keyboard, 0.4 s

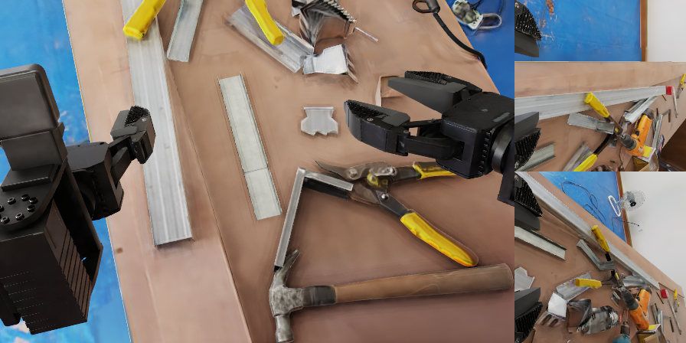R 128 515 331, -64 43 63, 76 29 58, 67. L -185 518 297, -13 56 82, 98 -5 18, 65. Camera 678, 0 91 41, 100 0 0

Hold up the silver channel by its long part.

R> a21 f5 s32 k1 q6 j9 x10 L> d47 f15 w19 k6 l1 x8
